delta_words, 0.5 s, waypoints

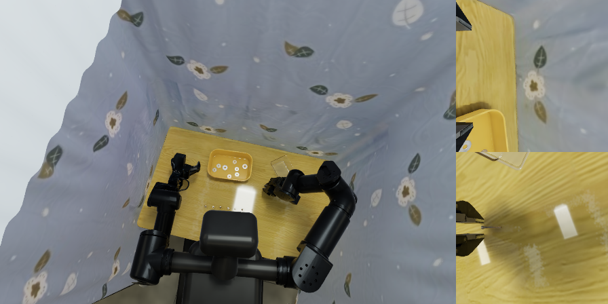R 230 1384 285, -24 96 15, -54 0 -84, 15. L -182 1259 409, 22 58 79, 97 -1 -26, 107. Camera 1420, 1 94 34, 100 -2 0

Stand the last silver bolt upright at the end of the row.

R right 8 down 13 near 4 tipaway 0 open 1
